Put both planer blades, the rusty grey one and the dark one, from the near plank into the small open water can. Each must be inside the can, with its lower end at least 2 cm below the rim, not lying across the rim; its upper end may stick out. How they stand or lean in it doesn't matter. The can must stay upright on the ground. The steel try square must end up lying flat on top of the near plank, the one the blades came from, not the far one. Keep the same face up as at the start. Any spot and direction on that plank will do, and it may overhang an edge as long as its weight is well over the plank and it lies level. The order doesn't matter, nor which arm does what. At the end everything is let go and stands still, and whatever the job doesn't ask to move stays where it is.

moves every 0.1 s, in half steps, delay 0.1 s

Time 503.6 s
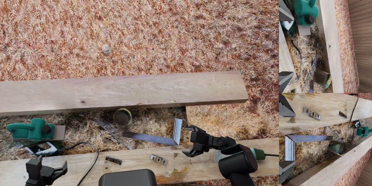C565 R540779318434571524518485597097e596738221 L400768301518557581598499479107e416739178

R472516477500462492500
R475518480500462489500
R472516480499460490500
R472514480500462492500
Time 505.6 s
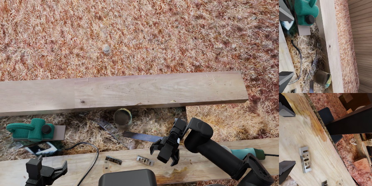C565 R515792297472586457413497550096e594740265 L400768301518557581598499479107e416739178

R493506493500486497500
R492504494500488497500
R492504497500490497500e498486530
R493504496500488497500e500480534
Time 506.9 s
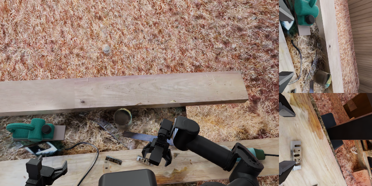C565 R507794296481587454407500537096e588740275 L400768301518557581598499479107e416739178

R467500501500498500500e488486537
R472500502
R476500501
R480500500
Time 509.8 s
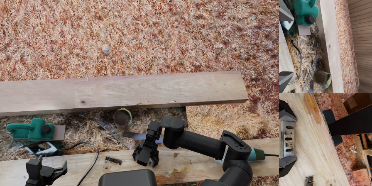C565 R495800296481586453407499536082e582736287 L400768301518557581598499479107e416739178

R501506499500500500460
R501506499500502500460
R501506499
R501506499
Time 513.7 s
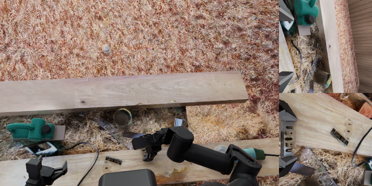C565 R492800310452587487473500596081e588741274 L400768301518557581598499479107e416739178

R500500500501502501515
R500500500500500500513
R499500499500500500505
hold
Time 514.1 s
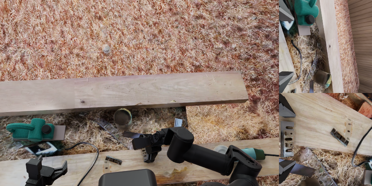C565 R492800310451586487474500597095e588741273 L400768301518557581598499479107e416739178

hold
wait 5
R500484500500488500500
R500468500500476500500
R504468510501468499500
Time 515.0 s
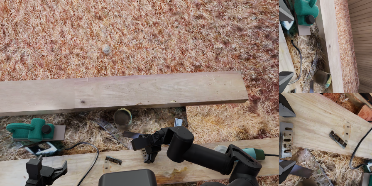C565 R491798309452586484468500595096e588740275 L400768301518557581598499479107e416739178

R505476511501462499500
R504486516501462499500
R503492517500462500500
R504496516500462500500
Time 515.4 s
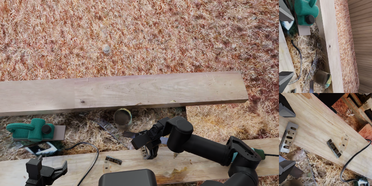C565 R492793311458586471443500582096e587737281 L400768301518557581598499479107e416739178

R504498516501464499500
R503498517501462499500
R503500517500462500500
R503502517500462500460
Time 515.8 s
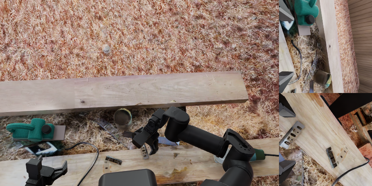C565 R492793313468586460422500563096e582735288 L400768301518557581598499479107e416739178

R504502516501462499460
R503500517501462499460
R503500517500462500472
R501500516500462500484
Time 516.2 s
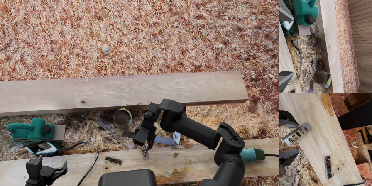C565 R493793315481586453407500537051e574734295 L400768301518557581598499479107e416739178

R503502514500462500493e456472543
R501502516500462500500e454466545
R507502518503462497500
R503504514501462499500
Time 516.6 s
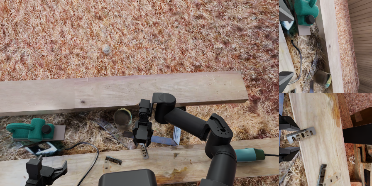C565 R493793317495586450400499509040e564730303 L400768301518557581598499479107e416739178

R503506511500462497500
R503508509500466497500e444474529
R500510506500468500500e449470528
R507506510503476497500
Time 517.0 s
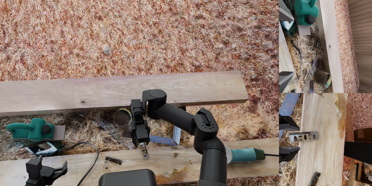C565 R493795318508586450402499482040e553728307 L400768301518557581598499479107e416739178

R504502504500490497500
R503500503
hold
hold
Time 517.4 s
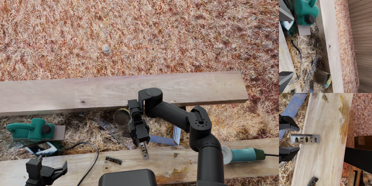C565 R493795319513586451403500474040e548726309 L400768301518557581598499479107e416739178

hold
R501510501
R501520501
R500524500500502500500
R501522499e490484510
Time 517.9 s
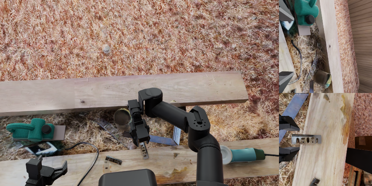C565 R493797320513586451403500474040e547726309 L400768301518557581598499479107e416739178

R501516499e491476514
R507508507
R503504503501500499460
R500502500500500500460
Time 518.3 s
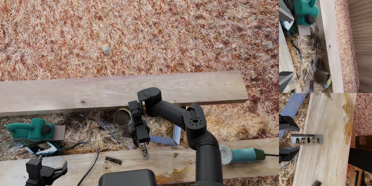C565 R494800319513586451403500475034e546724310 L400768301518557581598499479107e416739178

R500500500500500500473
R500500500500500500474
R500500500500500500474
R500500500500500500474
R499468501510502502490
R499434504521504502490
R487418527531504506490e563426519
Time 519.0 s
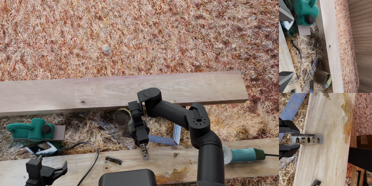C565 R494797319512588455403501477027e550721311 L400768301518557581598499479107e416739178

R474422542537506506490e541428516
R471432556540506503490
R464440557540506506490
R462446559540508506490
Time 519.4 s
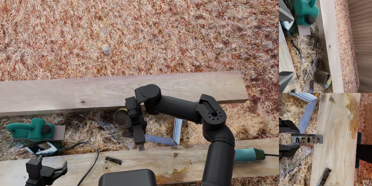C565 R489783329508598479402504483027e558709314 L400768301518557581598499479107e416739178

R464450557537508506490
R465460556537508506490
R465466556538508505490
R465474550538506505490
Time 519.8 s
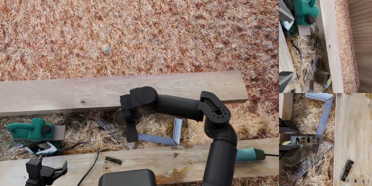C565 R482774341504600507401504491027e559704315 L400768301518557581598499479107e416739178

R465482548537506506490
R478492524520504503490
R483498520517502503490
R481498529525504503490
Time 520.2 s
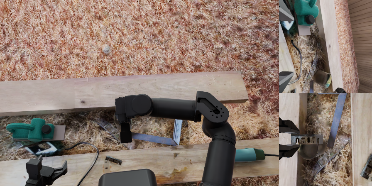C565 R476771350502596529400503496027e557703315 L400768301518557581598499479107e416739178

R481500524523504503490
R489502508510502502490
R490502510508502500490
R490502515513502502490
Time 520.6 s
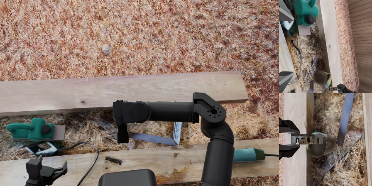C565 R474770355501591541400502499027e556704315 L400768301518557581598499479107e416739178

R491504511510502502490
R491502508507502502490
R491500508507502502490
R494502508508502500490
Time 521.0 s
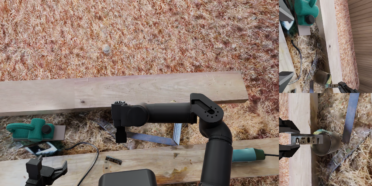C565 R472770358501588548400501501027e554705315 L400768301518557581598499479107e416739178

R494502508508502500490
R493502507506500500490
R494502503
hold
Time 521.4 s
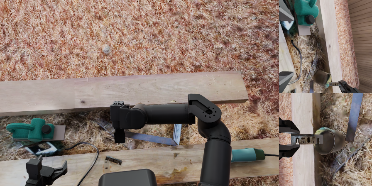C565 R471770359501585552400501501027e553706315 L400768301518557581598499479107e416739178

hold
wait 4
R499530496
R497558489
R500548486
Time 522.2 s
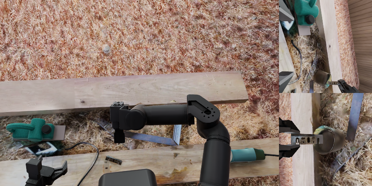C565 R470774359501585553400500501027e552707315 L400768301518557581598499479107e416739178

R499542487
R497544491
R500552486
R499540490
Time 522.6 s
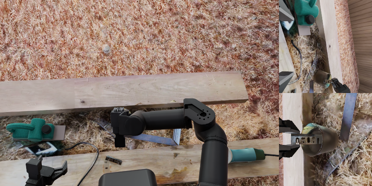C565 R470784357501585553400500501027e551712314 L400768301518557581598499479107e416739178

R499530493
R499524496e499524493
R501522499e500524492
R500518497
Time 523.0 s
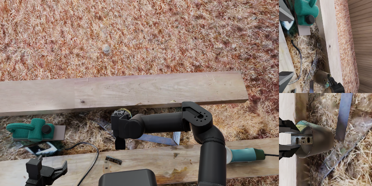C565 R469790356501585553400501501027e550716313 L400768301518557581598499479107e416739178

R500512500
R500510500
R501512499
R500512497
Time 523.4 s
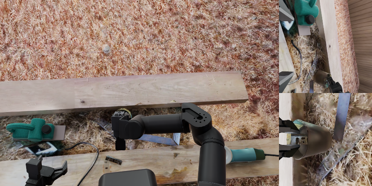C565 R470792356501585552400500501027e550718312 L400768301518557581598499479107e416739178

R500512500
R500508500501502501514
R500502500501502501508
R500500497500500500506
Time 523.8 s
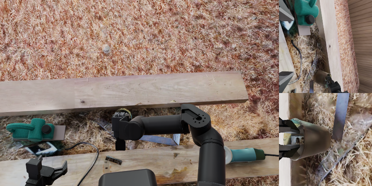C565 R469794356501585553400500502031e549719312 L400768301518557581598499479107e416739178

hold
hold
hold
hold
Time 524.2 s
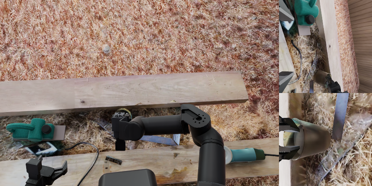C565 R469794356501585553400500502034e549719312 L400768301518557581598499479107e416739178

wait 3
R500466500490502501500
R500430500480506503500
R493424496486506505500
R489446477489504505500
R487486449482506504540
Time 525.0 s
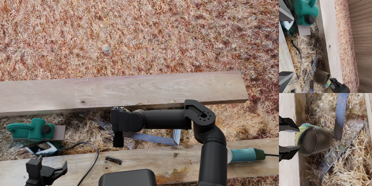C565 R469784353502590543400499506034e551715313 L400768301518557581598499479107e416739178

R482504439477508505540
R484514443479506504540
R484512443479506504529
R484514435474508505517
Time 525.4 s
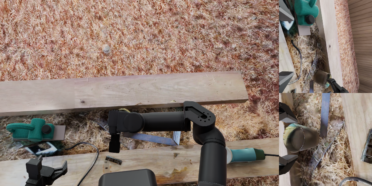C565 R467784342501596529401498511080e550717313 L400768301518557581598499479107e416739178

R485514445479506507507
R487514443480506505500
R485514433474508505500
R485512442479506504500
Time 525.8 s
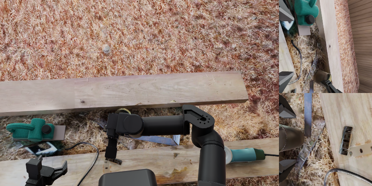C565 R465787330499599513401497517092e550722311 L400768301518557581598499479107e416739178

R485512445479508504500
R483514433474508505500
R487514443479506504500
R487514443479506504500e496512493
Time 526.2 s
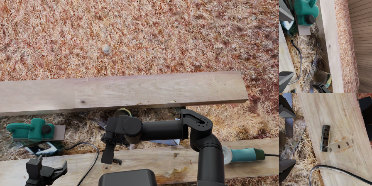C565 R462790318497600496403498522092e549726309 L400768301518557581598499479107e416739178

R484512440477508505500e496512493
R487512446482506504500
R493508467489504503500
R492504474490504501500
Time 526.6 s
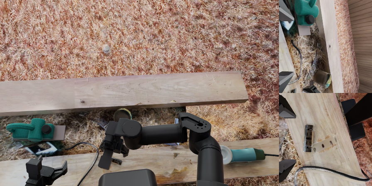C565 R460792307494598483404499527092e549729307 L400768301518557581598499479107e416739178

R490504473489504503500
R492506472489502503500
R495506477491502503500
R495504483494504503500
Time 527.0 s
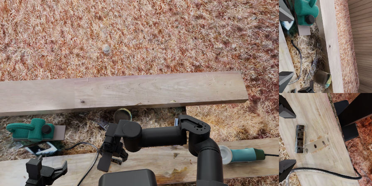C565 R459793302492597476404499529092e548732306 L400768301518557581598499479107e416739178

R495502486496502501500e497496503
R496502487494502500500e499494504
R497500491
R496502490496502501500
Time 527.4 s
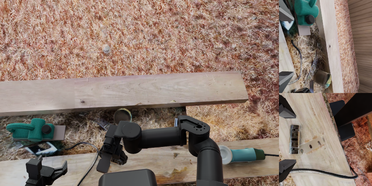C565 R458794299491596473405500531092e548732306 L400768301518557581598499479107e416739178

R496502487
R496502490496502501500
R497500497
hold
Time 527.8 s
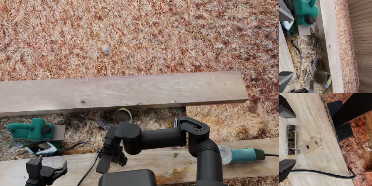C565 R458794297491595471405500531092e548733305 L400768301518557581598499479107e416739178

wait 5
R499512499
R499522499
R500524497500502500500
R499520499
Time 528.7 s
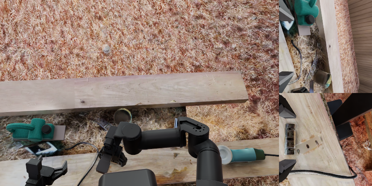C565 R457797297490595470405500532092e548734305 L400768301518557581598499479107e416739178

R499516499501502499500
R499514499
R500512497500502500500
R501512499
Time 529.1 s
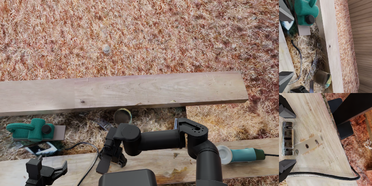C565 R457800297489595471406500533092e548735304 L400768301518557581598499479107e416739178

R501514501
R501512501
R500506500500502500460
R499502499500500500460
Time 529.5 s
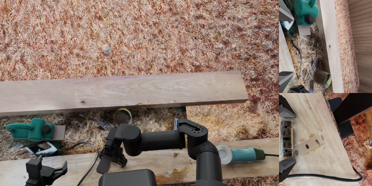C565 R457801297489595471406500534089e548735303 L400768301518557581598499479107e416739178

R501504499501500499460
R504504499501500499460
R504502499501500499460
R504502499500500500460
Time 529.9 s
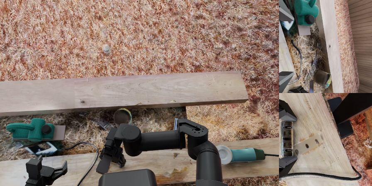C565 R457801297489595471406499535082e548735303 L400768301518557581598499479107e416739178

hold
hold
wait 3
R501484499500504497490
R500468500500508497490
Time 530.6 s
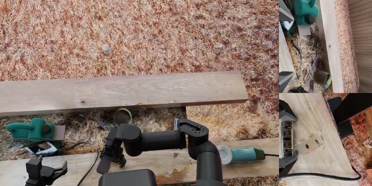C565 R457801297489595471406500535082e549735303 L400768301518557581598499479107e416739178

R513460507501520501490
R531464517500530503490
R545480520500536503490
R548492520501538501490
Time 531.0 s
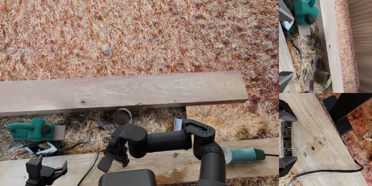C565 R463795299485595473414501551082e555735302 L400768301518557581598499479107e416739178

R551496521501536501490
R551496521500536503490
R552496522501538501490
R551498521500538500490
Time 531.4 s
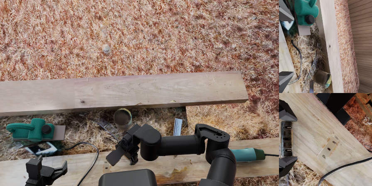C565 R474795304478595479431500573082e567736297 L400768301518557581598499479107e416739178

R549496519500538503490
R551496521500538503490
R530496510500522500490
R523498509500518500490
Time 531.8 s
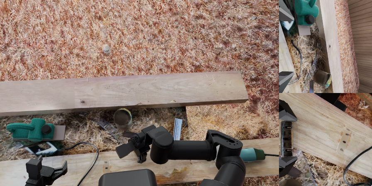C565 R485795308473595485453500588082e576738290 L400768301518557581598499479107e416739178

R525498514501522501490
R528500515501522501490
R515498507500514503490
R507506504499508501490
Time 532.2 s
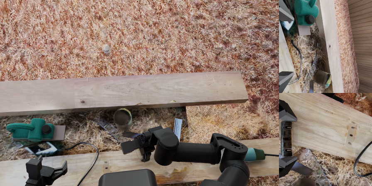C565 R490796310471595490466500594082e580738287 L400768301518557581598499479107e416739178

R503510503500508500490
R503512503500508500490
R499510504
R499508504501504501490
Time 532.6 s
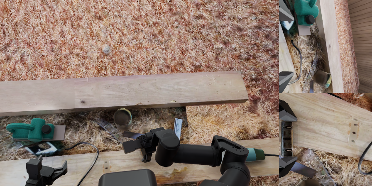C565 R491798310471595490470501596082e580740285 L400768301518557581598499479107e416739178

R499506504501506501490e496514487
R499508504
R499508501499504501490
R499502504501504501515
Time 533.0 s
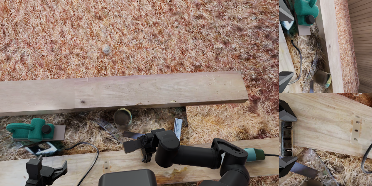C565 R492800310470595491473501596082e580742283 L400768301518557581598499479107e416739178

R497498503501502501515
R497496503501500501513
R496496504501500501505
R496496504
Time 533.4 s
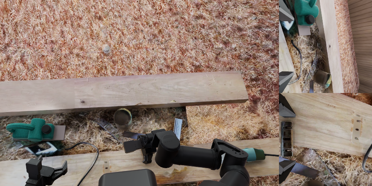C565 R492801310470595492474500597095e580742282 L400768301518557581598499479107e416739178

R497496503
R497496503
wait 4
R500484500497488500500
R500468500496476501500
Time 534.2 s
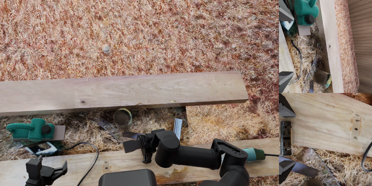C565 R491800310470595491473500596096e580742283 L400768301518557581598499479107e416739178

R504470507499468501500
R506478509497464503500
R505486511496464501500
R507492516496464501500
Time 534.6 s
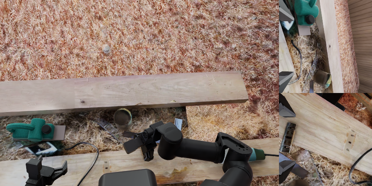C565 R491794310471594481450502586096e582736287 L400768301518557581598499479107e416739178

R507496516496462501500
R507500516496462501500
R504500516496464501500
R505500514494464500500
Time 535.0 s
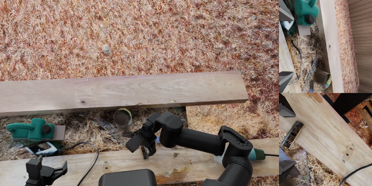C565 R491793313476592470427503568096e581733291 L400768301518557581598499479107e416739178

R505502514494462503460
R504502516494462503460
R504502516494464500460
R501502516496464501472
